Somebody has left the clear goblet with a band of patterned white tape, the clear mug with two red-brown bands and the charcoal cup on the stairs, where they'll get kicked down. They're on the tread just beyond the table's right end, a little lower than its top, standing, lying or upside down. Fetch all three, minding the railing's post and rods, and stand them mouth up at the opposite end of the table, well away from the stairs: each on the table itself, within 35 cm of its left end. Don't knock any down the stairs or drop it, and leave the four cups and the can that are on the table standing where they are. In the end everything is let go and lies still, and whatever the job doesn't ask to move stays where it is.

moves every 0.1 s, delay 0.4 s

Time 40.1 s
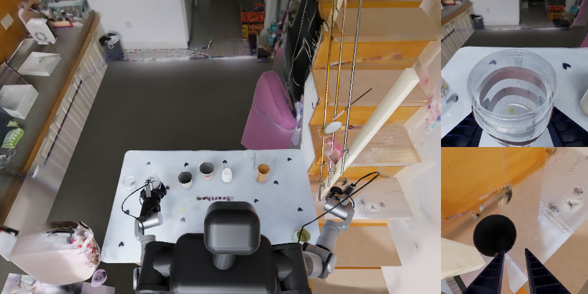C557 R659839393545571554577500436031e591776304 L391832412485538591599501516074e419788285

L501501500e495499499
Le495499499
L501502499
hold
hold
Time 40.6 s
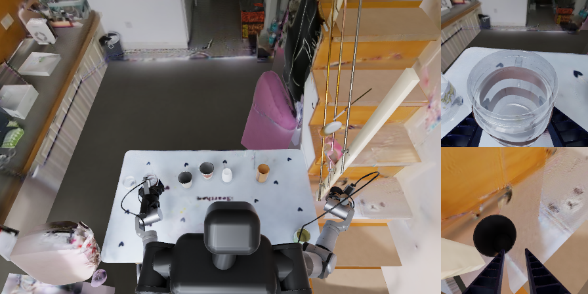C557 R659839393545571554577500437031e591776304 L389832414482537591598500520074e421789289

hold
hold
hold
hold
R504506505 L500506500
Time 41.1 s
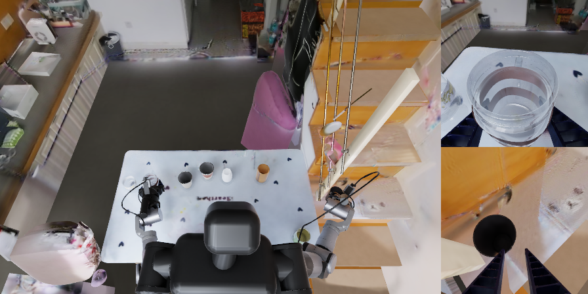C557 R659839393545571554577500437031e591775304 L389832414482538591598500519074e420789289

R509512509 L500511501
R510517512 L501515501498501499490
R511519512 L501515502
R509516510 L500512502
R507514508 L501511501499500500490
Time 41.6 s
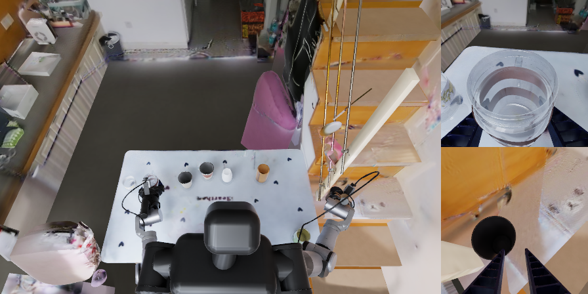C557 R661841395545571554577499437031e592773308 L389835414482538591598500520074e419788289

R503508504500501501468 L501505501499500500514
R500503500500501501468 L501501502500500500510
R500501499500500500482 L501499502500500500508
R500501499500500500494
R500501499500500500494 L501502499
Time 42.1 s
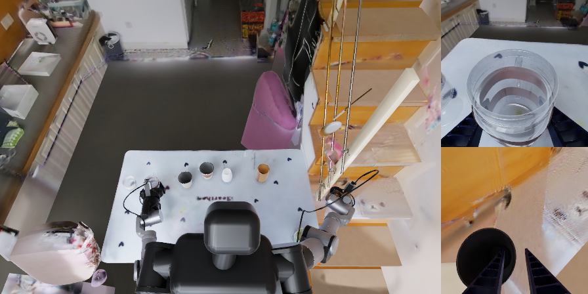C557 R665848400545571554577500437018e593767319 L389841414483540590598500519075e418788291

R500502499500500500494 L502502499
L501501500500500499521
R499502499 L500501500500500499521
R499501499 L500501500500500500512
R499501499
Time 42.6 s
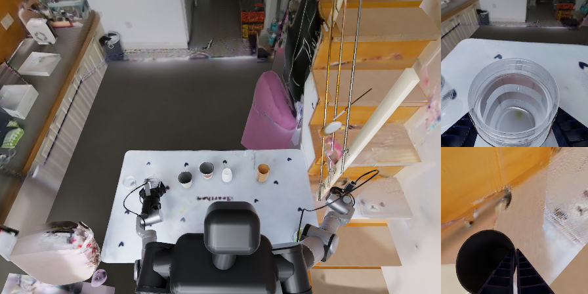C557 R666847400545571555577500437006e593766320 L389840415483540590598500519083e418788292

hold
hold
hold
L501495494
L502490489
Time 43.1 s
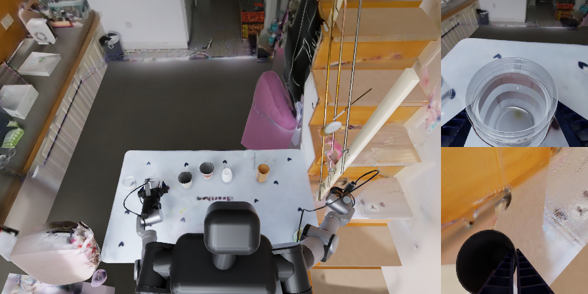C557 R666847400545570555577500437006e593767319 L389841415483540590598500519103e419788290

R499496496 L502484482
R499490492 L503480478
R501482490 L503479476
R503476491 L503479476e497496471
R504475494 L502483481e495495477
R504477495 L503487486
R503484499 L503493493
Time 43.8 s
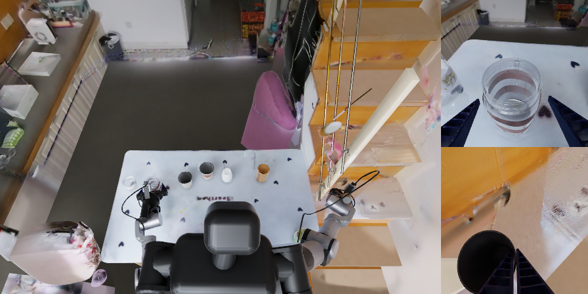C557 R664846396544572553577499437006e594769314 L391833406483540590598500519103e420788282

R503490503 L501498497
R502494505
R502494504
R502494504
R502494504
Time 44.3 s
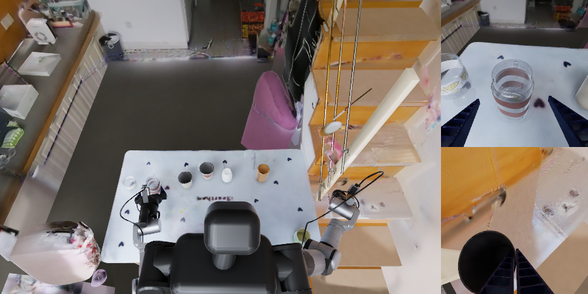C557 R665839392545572553577499437005e594772306 L392828400483540590598500519103e420787274

R502495504
R501496503
R501498502
hold
hold
hold
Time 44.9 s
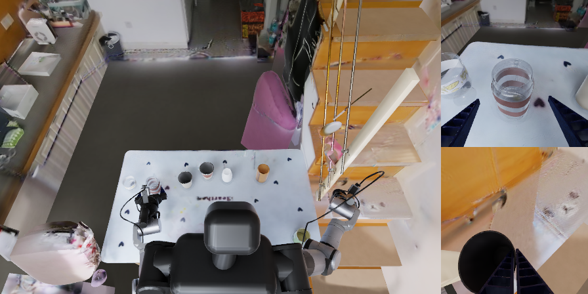C557 R665838393545571554577500437005e595772305 L392828400483540590598500519103e420787273

hold
R499494492500498501495 L504492496
R499487485501496502495 L508485492
R499478474501493503495 L523483489500505501500
R495472468501490503495 L536486487499510502500e490491480
R482467464502487504495 L552493487498516504500e482488481
R468466465503484505495 L561497488498520505500
R454475476503485505495 L566500488497521504500
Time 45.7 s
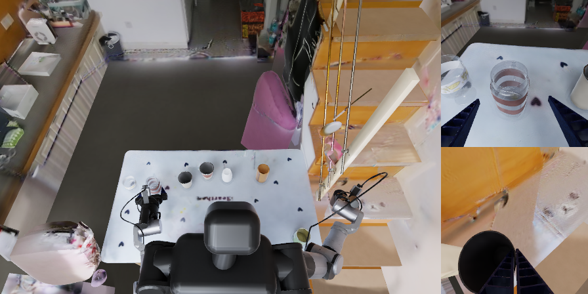C557 R664833388538572558581504442005e596772298 L396823397484540590599500517103e420786270

R444484487502487504495 L566499489498521504500
R436493500502488504495 L566499489498521505500
R437496507502490503495 L565500488498521505500
R435503512501492503495 L566498490498521504500
R436506515501493503495 L566499491497521504500
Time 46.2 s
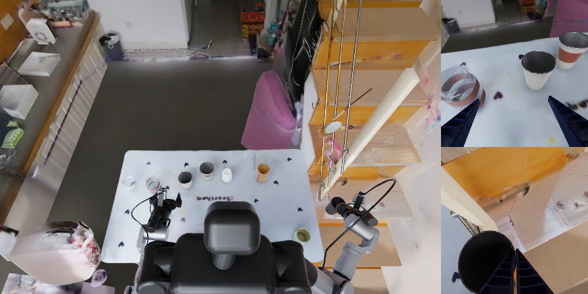C557 R645820375516571568592514464005e597771278 L426821392511543590598508484103e413782265

R435507517502493503495 L566498492498521505500
R435507518502493502495 L566498492498521505500
R435506518502493502495 L566498493498522504500
R434505517502493503495 L566497494499522504500
R434505515501492503495e476514508 L563500494498521505500e511507545
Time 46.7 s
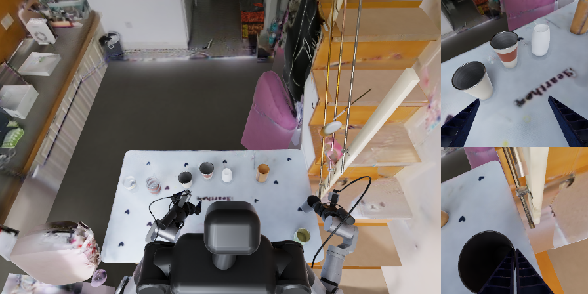C557 R614821380503570572595520477005e588777273 L459821387538550578585514449103e408781273

R434504515501492503495 L564500494498521505500
R434502514502492504495 L556499496498518504500
R433501512502491504495 L548500496498515504500
R433500509502490504495e494503504 L534500497499511503500
R432498507503490504495e499501504 L525500498500509502500
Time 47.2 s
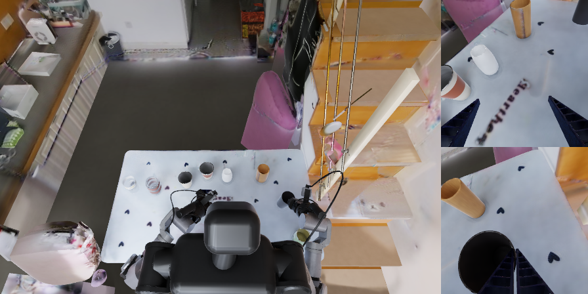C557 R582824388491568573596524489005e577784275 L493821384560556557558517421103e410784292

R434497503503489503495 L512502499500504502500
R433495501502488505495 L504501500
R442493501502489504495
R451494500502491503495e505500508
R463496499501494503495e511498507
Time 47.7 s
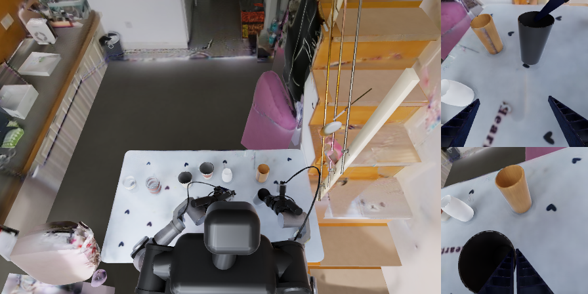C557 R549824391475564573595531506005e572787279 L509820383567560544542518411103e415784306

R472498499501495502495
R486499500501497501495
R495500499
hold
hold
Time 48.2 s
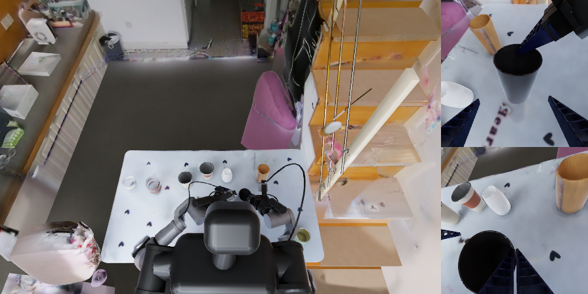C557 R526821391461560570591536520005e571787282 L509820383567560544542518411103e416784307

hold
L504505502501501499500
L509509505
L514513508502501499500
L517513510503501499500
L515515510
L514513510
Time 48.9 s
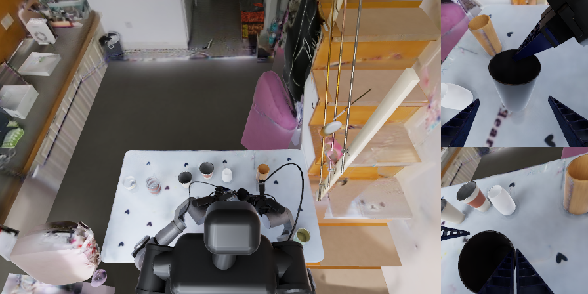C557 R525821391460560570591536521005e570787282 L510823383567559544542519411103e418784308

L512510508
L510508506
L505504504501500500460
L501501502501500500460
L500499500500500500460
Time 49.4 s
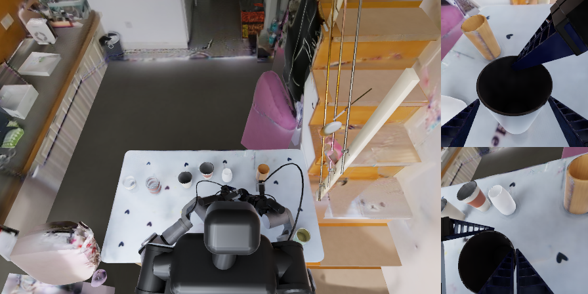C557 R525821391460559570591536521005e570787282 L518829388568558545541520411103e423785310

L500500500500500500460
L500499501500500500460
L500499501500500500460
L500499501500500500460
hold
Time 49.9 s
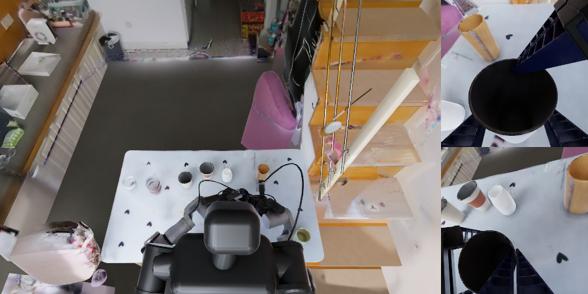C557 R525821391460559570591536521005e570787282 L519830389568558545541521411068e425785311

hold
hold
hold
R500500500500500500527
R500500500500500500527
R500500500500500500520
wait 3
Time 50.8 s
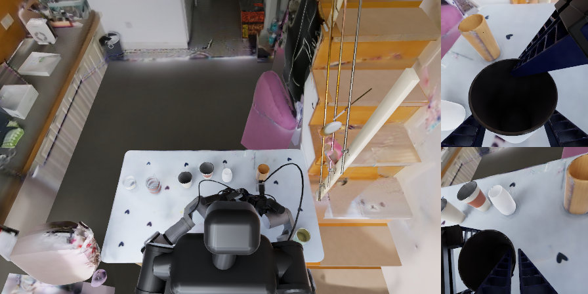C557 R525821391460559570591536521028e570787282 L519830390568558545541521411068e425785312

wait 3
R503496495
R506491490
R511485484
R514481479e520490483
R522476480500500499526e526487485 L490500500501497499490
R528473484500500499526 L480500499501494499490
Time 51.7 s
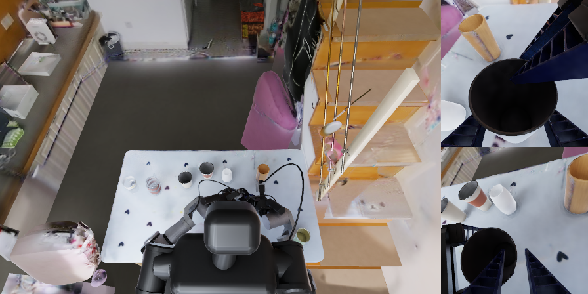C557 R526819389460560570591536521031e573786280 L519830389568558545541521411068e425786311

R530475493501501499540 L465501500501490498490e480502478
R529480498501501499532 L457500500501488497490e477501471
R523485500500500500535 L445501499502486497490
R518489501500500500520 L440500499502483497490
R510495501500501499509 L435501499502482497490
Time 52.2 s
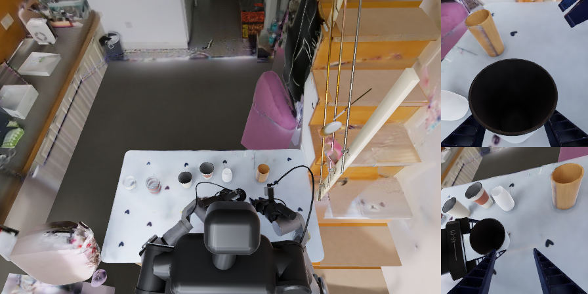C557 R536808381460560569591536521068e582782275 L512830389566556551549520415068e422786304

R505499501 L436500499502482496490
L433501499502481496490
L434501499502481496490
L433501499502482497490
L434501499502482497490
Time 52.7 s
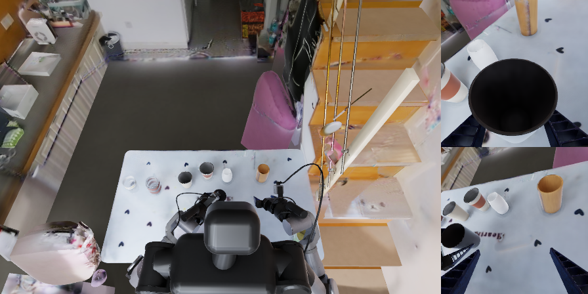C557 R544803381460560569591536521102e588778274 L482830388551550570572519434068e413785284

L434501499502482497490
L434501498502482497490
L433502498501481497490
L433503498501481496490
L433502498502481496490
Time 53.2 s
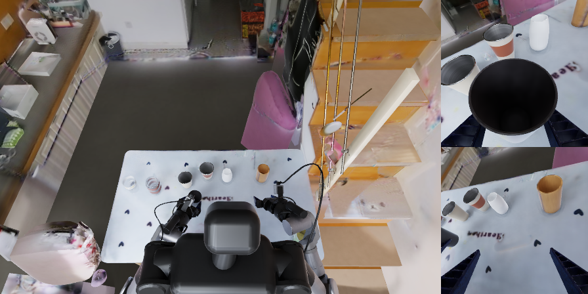C557 R544803381460560570591536521102e588778274 L448831387529544585591515461068e412782267

L432503497502482497490
L433502498501482496490
L433502498501481496490
L435501498502481497490
L435501498502482497490
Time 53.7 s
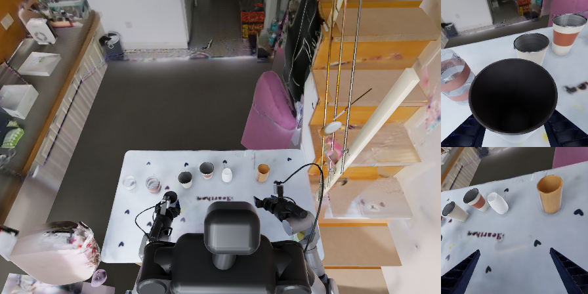C557 R544803381460560570591536521102e588778274 L415831386502540592599509494068e416781260

L443500499502485497490
L451500499502486497490
L464500500501490498490
L473500500500493499490
L486500500500496500490
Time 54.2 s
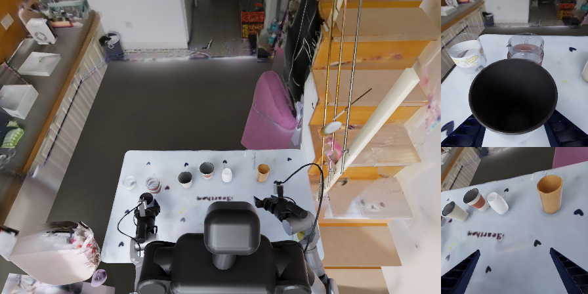C557 R544803381460560570591536521102e588778274 L382832384476538589597503525068e420783261

L495500500
hold
hold
hold
L499505501
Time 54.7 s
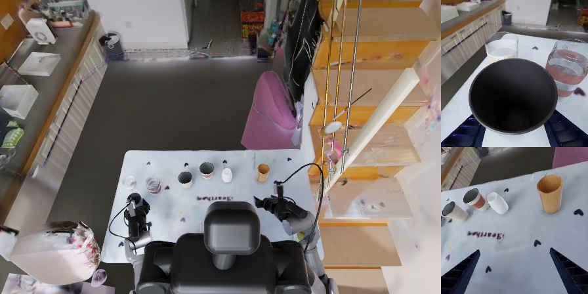C557 R544803381460560570591536521102e588778274 L372833384467538586593500536068e421785265

L500512501
L501517500
L501518500
L500515500
L500512501
L501507501
